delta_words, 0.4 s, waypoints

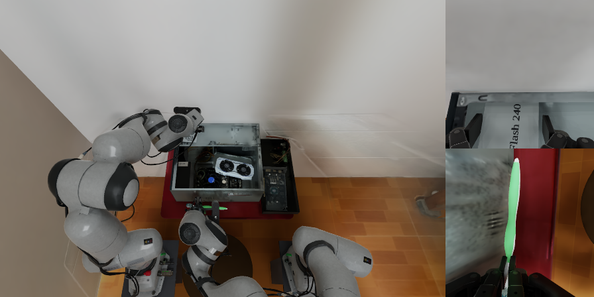R -104 1119 296, 0 88 47, 0 47 -88, 7. L -157 1053 679, 2 87 49, 100 -1 -4, 77. Camera 1222, 0 88 48, 100 0 0

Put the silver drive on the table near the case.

R right 0 close 7 L left 2 up 4 near 2 cw 1 open 1
